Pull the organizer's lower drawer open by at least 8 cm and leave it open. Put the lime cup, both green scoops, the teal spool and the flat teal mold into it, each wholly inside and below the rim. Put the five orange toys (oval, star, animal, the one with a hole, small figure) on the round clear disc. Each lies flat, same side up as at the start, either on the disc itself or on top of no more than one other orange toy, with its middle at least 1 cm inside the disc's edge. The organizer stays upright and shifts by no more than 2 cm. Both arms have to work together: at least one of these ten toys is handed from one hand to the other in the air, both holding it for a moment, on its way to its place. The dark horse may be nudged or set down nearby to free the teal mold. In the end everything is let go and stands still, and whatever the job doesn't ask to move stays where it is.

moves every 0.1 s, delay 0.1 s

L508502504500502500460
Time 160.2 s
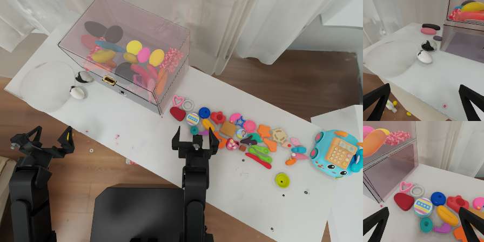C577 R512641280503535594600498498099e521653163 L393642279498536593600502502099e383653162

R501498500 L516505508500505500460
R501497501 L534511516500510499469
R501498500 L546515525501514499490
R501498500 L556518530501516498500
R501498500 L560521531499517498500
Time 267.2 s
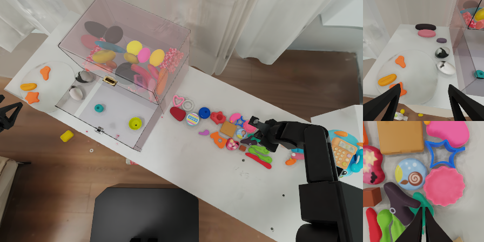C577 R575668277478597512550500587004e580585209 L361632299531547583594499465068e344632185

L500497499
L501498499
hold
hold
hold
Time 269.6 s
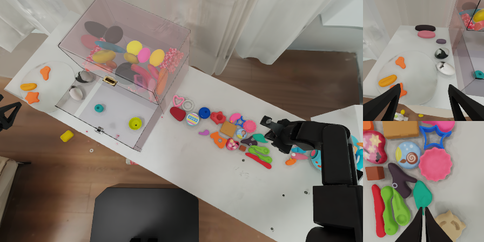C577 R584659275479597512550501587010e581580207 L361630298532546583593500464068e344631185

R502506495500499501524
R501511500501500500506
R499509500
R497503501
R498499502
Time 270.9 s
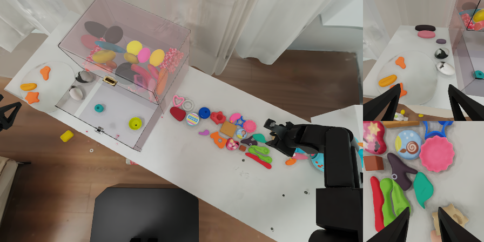C577 R585661273478597512550501587040e582580206 L361630298532546583593500464068e344631185

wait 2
R499502501
R498505502
R496507502
R496507501
R495508501
R497509501
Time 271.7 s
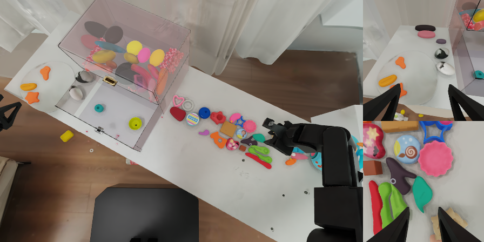C577 R584662274478597513550500587040e582580207 L361630298532546583593500464068e344631185

R496511501
R497512499
R498512498
R500512498
R500513498
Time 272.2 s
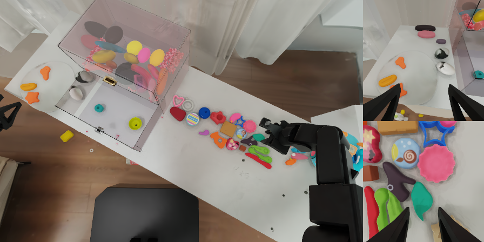C577 R583665275477596513549500587040e581582208 L361630298532546583593500464068e344631185

R500513498
R501512497e496500507
R501511497e496499506
R501509498
R500505501
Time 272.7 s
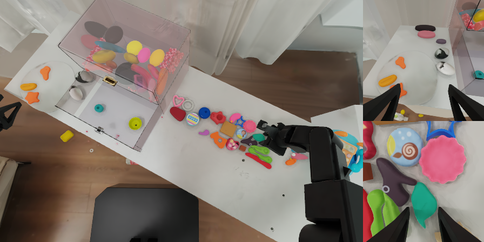C577 R583669274478597512549501587040e579582210 L361630298532546583593500464068e344631185

R499504501
R499504501
R500500500500500500500
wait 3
R501500500500500500495
R501500500500500500495
R501500500500500499490
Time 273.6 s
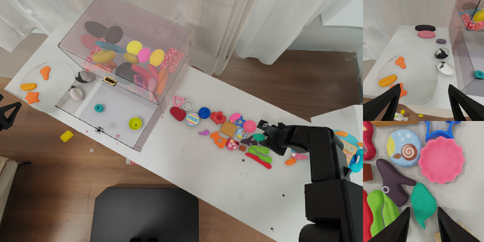C577 R583669274477596513550501587037e579582210 L361630298532546583593500464068e344631185

R501500500500500499490
R500500499500500500490
R500500500500500500490
R500500500500500500495
R500500500500500500495
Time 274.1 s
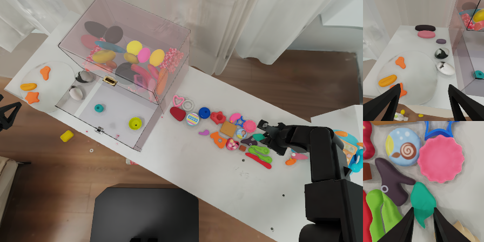C577 R583669274477597513550500587027e579582210 L361630298532546583593500464068e344631185

R500501499500500500495
R500501500500500500505
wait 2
R501492503501500500500
R502484507503500501500
R504479509503500501500
R509476509
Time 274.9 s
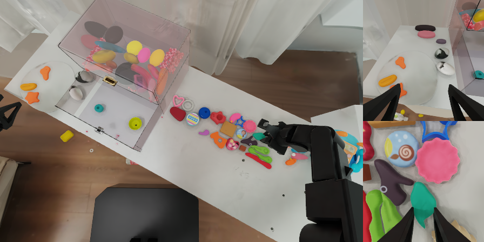C577 R583667276477596514550499587027e580581210 L361630298532546583593500464068e344631185

R511473505
R512471502
R494471497500501500500
R478472495
R452480493500496501500
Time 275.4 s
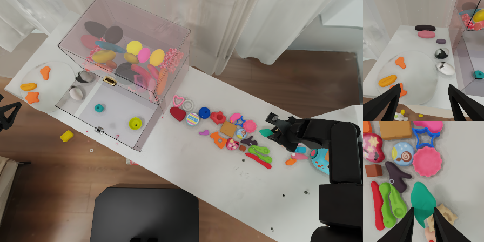C577 R584655277478597514552499586027e582577208 L361630298532546583593500464068e344631185

R438490487498495501500
R431490487499494500500
R430487486500493500500
R430485486500494501500
R429485486500494501500
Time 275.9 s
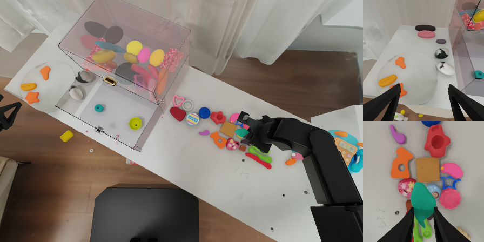C577 R556648275478597514551499586027e585576201 L361630298532546583593500464068e344631185

R430486486500494501500
R427487487500494502500
R425487488500494502500
R421485488500493502500
R423484488500493502500e482519527
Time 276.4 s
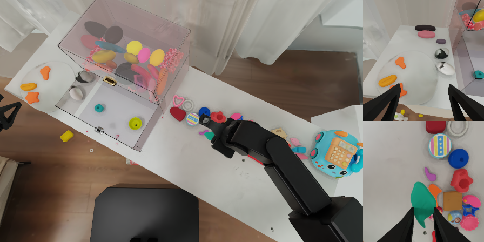C577 R527642270480597512551499586027e583578205 L361630298532546583593500464068e344631185

R425481490501494502500e479518530
R424481492502494503500
R426482491502494503500
R430484500502495502500
R432488507502495501500e458499547
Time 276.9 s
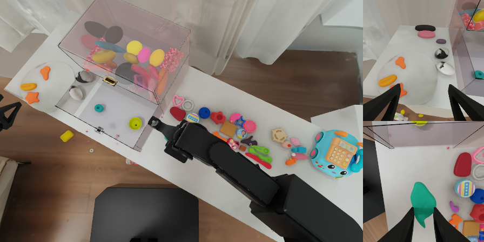C577 R494635267478597511548501588027e571586220 L361630298532546583593500464068e344631185

R435494519501496501500e452492549
R441497528501497499500
R444503535
R443505536
R445504538e442486534
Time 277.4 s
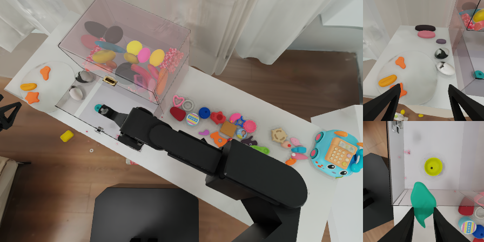C577 R463634276477597510543501590026e548586241 L361630298532546583593500464068e344631185

R447505538501500500500e442481530
R461514532
R469525525
R485543514
R493553507
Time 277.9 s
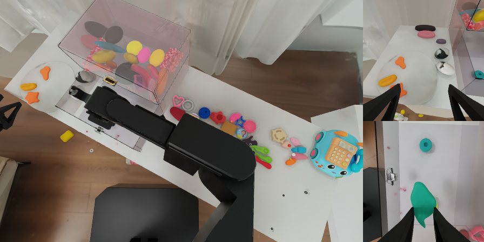C577 R441640290475596512542499591026e525584251 L361630298532546583593500464068e344631185

R499556501
R499551501
R498538502
R499530501
R500519501
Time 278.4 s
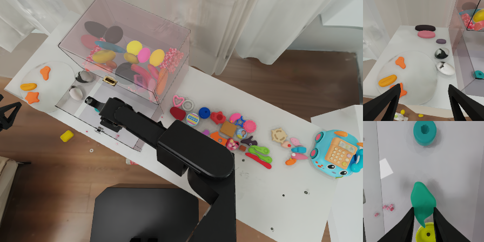C577 R440662291476596512543500590026e518593250 L361630298532546583593500464068e344631185

R499512500
R498506500
R496503499
R497502499
R497502499
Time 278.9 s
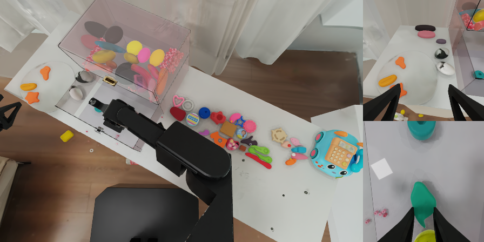C577 R441666292477597512544500590026e517595250 L361630298532546583593500464068e344631185

R497502499500500499515
R497502499500500500515
R497502498500499500511
hold
hold
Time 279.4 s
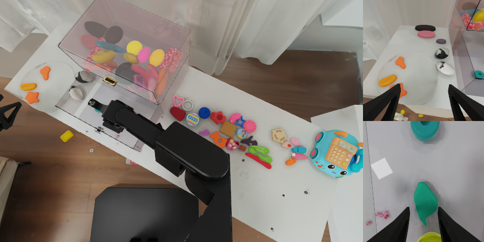C577 R440666291477597511543500590040e517595250 L361630298532546583593500464068e344631185

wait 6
R501485503501500501500
R501471506502500502500
R502451505502500502500
R502435504501501503500
R508433501501500503500
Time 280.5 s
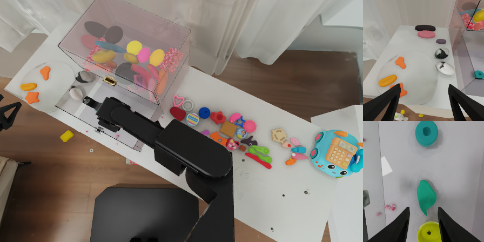C577 R440654292478597511543499590040e520591250 L361630298532546583593500464068e344631185

R510437496
R524455486
R535468480501500501500
R553486471
R558496465499499500500
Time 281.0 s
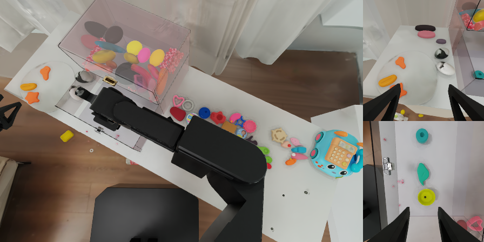C577 R450636287478597513544498590040e533582249 L361630298532546583593500464068e344631185

R561501462e563490469
R561502463e561487465
R564502469500500500495
R565501475500501501495
R567507480499501500494
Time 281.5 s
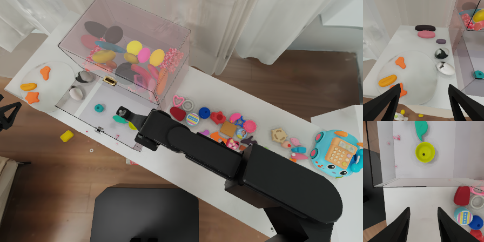C577 R479636274477597513544498590037e560578234 L361630298532546583593500464068e344631185

R568511485
R569511489499503500500
R571513490499504499500
R574514492499505498500
R575515492499505498500
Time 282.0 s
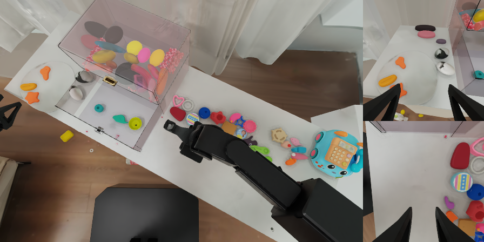C577 R509641267476596512543500590033e579574214 L361630298532546583593500464068e344631185

R575515493499505499500e521494459
R576515492499505499500e518495462
R576513494500506499500
R577509495500506498500
R577508496500506498500
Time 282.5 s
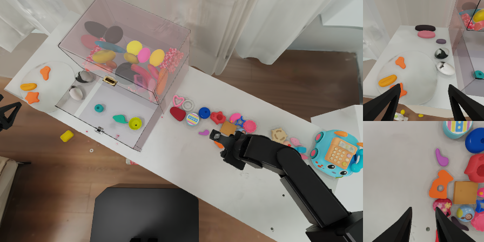C577 R541649262476597510544501590033e587570198 L361630298532546583593500464068e344631185

R577511493500506498500
R576512493500506499500
R575512492500506499500
R562514495500506498500
R548515496500506498500
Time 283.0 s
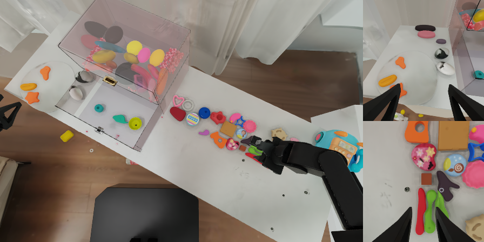C577 R573656259477597511546501589033e589569193 L361630298532546583593500464068e344631185

R525513497500504499500
R511510500e499509500
R499505502e499508500
R496501504
R500498502
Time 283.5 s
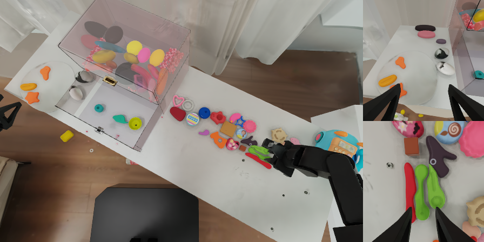C577 R583662257479597511550501587033e589571193 L361630298532546583593500464068e344631185

R500497502
R501497502
R501497502
R501498501
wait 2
R496502501500500501495
R491506501500500501495
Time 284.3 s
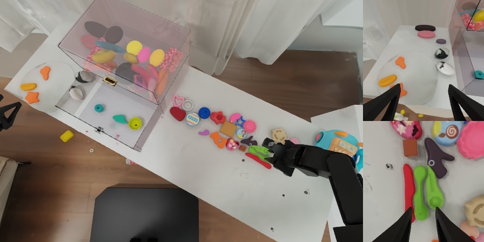C577 R583662258479597512550500587032e589572193 L361630298532546583593500464068e344631185

R488512501500499501490
R485516501500498501490
R488515501500498501490
R492513499499498501491
R496508499499499500492
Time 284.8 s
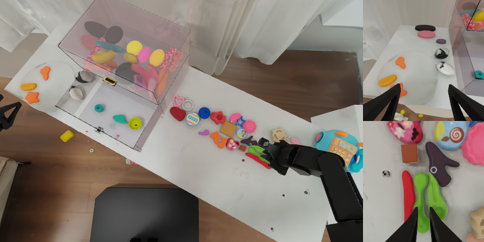C577 R580666259478597513550500587014e588574194 L361630298532546583593500464068e344631185

R496505499499499500495
R498503499
R498503499
R498503499
R498503499
R498503499
R498502499
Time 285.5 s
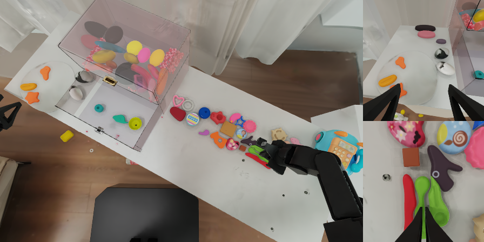C577 R579667259477596513549500587004e588574195 L361630298532546583593500464068e344631185

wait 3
R500502499
R500503499
R500503499
R500503499
R503503498
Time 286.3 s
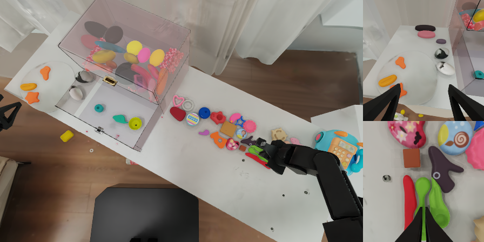C577 R579667259477596513549500587004e588575195 L361630298532546583593500464068e344631185

R506503496
R510503493
R514502491
R518503489
R520503488499502498500
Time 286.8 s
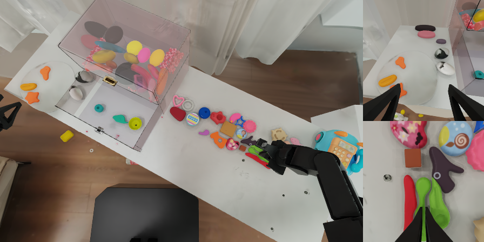C577 R579667259474596514547500588004e588575195 L361630298532546583593500464068e344631185

R523504486498502497500
R525504484497502497500
R526504484497503497500
R525504484497503496500
R521504485497503496500
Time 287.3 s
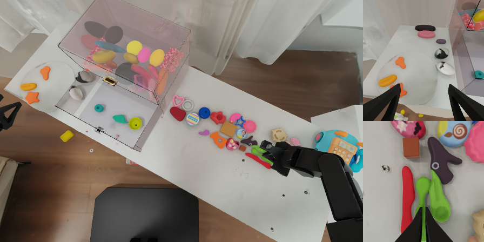C577 R582667258474595514547500588004e588574195 L361630298532546583593500464068e344631185

R516504487498502497500
R513504488498502498500
R512504488497501498500
R511504488497501498500
R512504489498502497500
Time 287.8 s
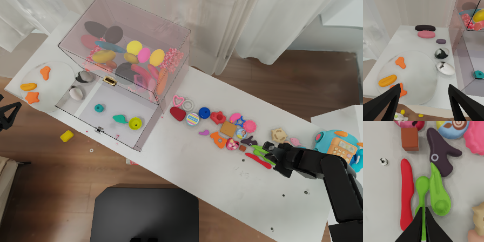C577 R584667257474596515548499588004e588574194 L361630298532546583593500464068e344631185

R512504489497502497500
R511504488497501498500
R510504489497502498500
R510504490498502498500
R510504490498501498500
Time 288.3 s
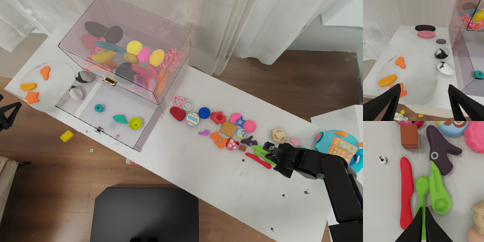C577 R584667257475596514548499588004e588574194 L361630298532546583593500464068e344631185

R509504489497501499500
R509504489497501498500
R510504491498501498500
R507494496499501498500
R505484502500501498500
R506476502
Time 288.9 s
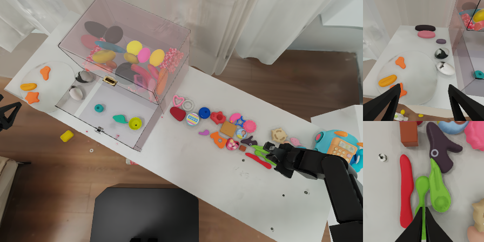C577 R585667256477596513548500588004e588573193 L361630298532546583593500464068e344631185

R509469504503501501500
R518469497503501501535
R526472489502502500535
R526486488500502498523
R518497491
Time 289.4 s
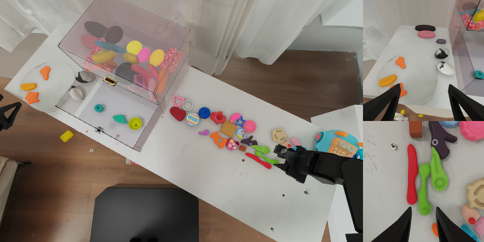C577 R591659252477597511548501588036e590569190 L361630298532546583593500464068e344631185

R509507497
R506511498
R505507499
R502502501
hold
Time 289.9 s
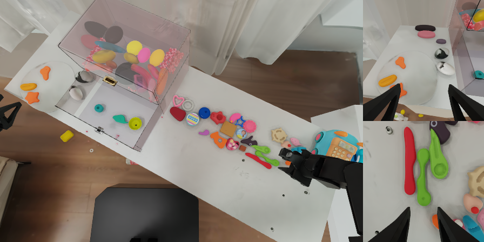C577 R594661250478597512549500587038e590569189 L361630298532546583593500464068e344631185

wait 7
R496501503500501500495
R492502504499501500495
R484505508500500501490
R479507510500499502490
R478509509499499502490
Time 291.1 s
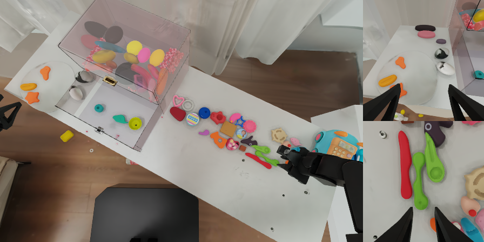C577 R593662253479597513551500586028e590570190 L361630298532546583593500464068e344631185

R476509508499499501490
R482510505500498501490
R486512501500498502491
R494512499499499500495
R496510498
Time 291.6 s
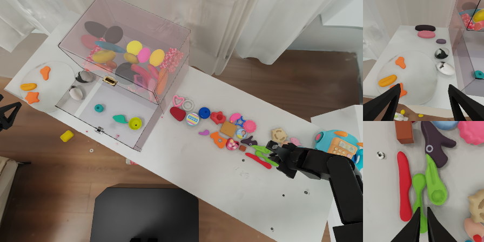C577 R586666256478597513551500586008e588573193 L361630298532546583593500464068e344631185

R497506499
R500504498
R501503497
R501503497
R501503498
R500503498
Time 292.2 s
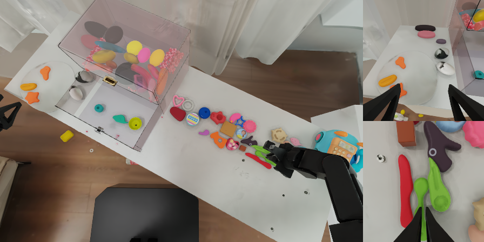C577 R585667256477596513550501586006e588574194 L361630298532546583593500464068e344631185

R500503498
R500502498
R503502496
R506502495
R510502492
R514502490
R518502488
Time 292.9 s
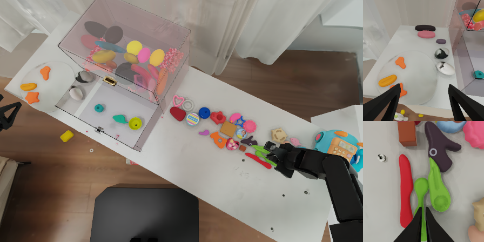C577 R585667256475596514549500587006e588574194 L361630298532546583593500464068e344631185

R520503487498501498500
R521503485498501498500
R523503484497502497500
R523504483497502496500
R522504484497502496500
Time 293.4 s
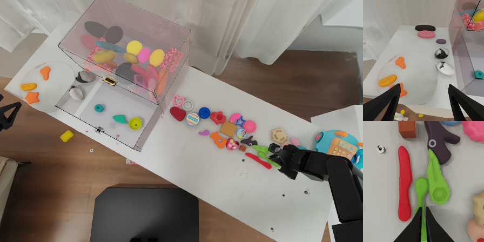C577 R588667255474595515548500588006e588574194 L361630298532546583593500464068e344631185

R518504484497502497500
R514504486497501497500
R513504486497501497500
R512504487497501497500
R511503487497501498500
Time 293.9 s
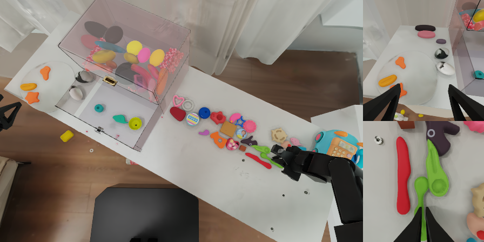C577 R591667254474596515549500587006e588573194 L361630298532546583593500464068e344631185

R511504487497501498500
R512504487497501497500
R512504487497501497500
R511503487497501497500
R513503486497501497500
R515503484497501497500
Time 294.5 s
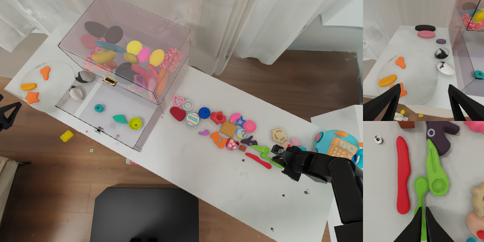C577 R591667254474596515548500587006e588573193 L361630298532546583593500464068e344631185

R516504484497501498500
R517504483497502498500
R516504486497502497500
R513504486496501497500
R512504486496501497500
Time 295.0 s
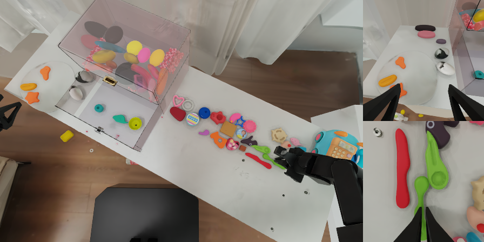C577 R593667253474595515549499587006e589573193 L361630298532546583593500464068e344631185

R512503488497501497500
R511504488497501497500
R511503488497501497500
R510503488497501498500
R510503488497501498500
R509500490497501497500
R506497493497501497500
R503488497
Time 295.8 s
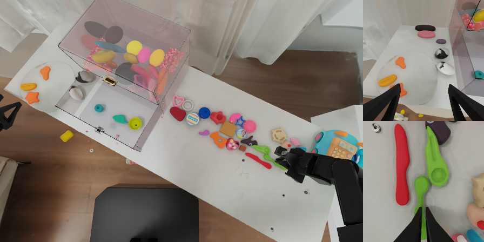C577 R594667252477596513549500587006e589572193 L361630298532546583593500464068e344631185

R499480501
R503471502501501501530
R504465503503500501530
R506478501503501500519
R503491502503501501500
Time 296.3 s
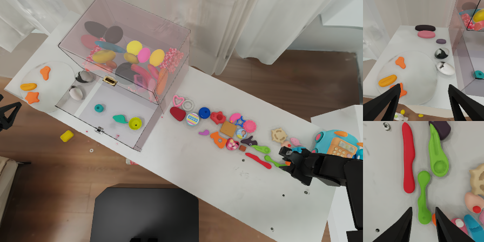C577 R596661250479597509550503587034e589570191 L361630298532546583593500464068e344631185

R498501503
R500506502
R501505499
hold
R499498503
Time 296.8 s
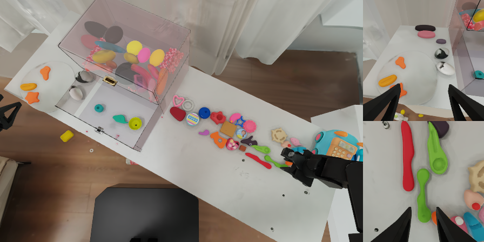C577 R596661250478597511550502587035e590570190 L361630298532546583593500464068e344631185

R499497503
R499497503
R499498502
R499498502
R499498502
hold
R498502502
R497505502
R496507502501499500500
R497508501
R498509498
R497509499
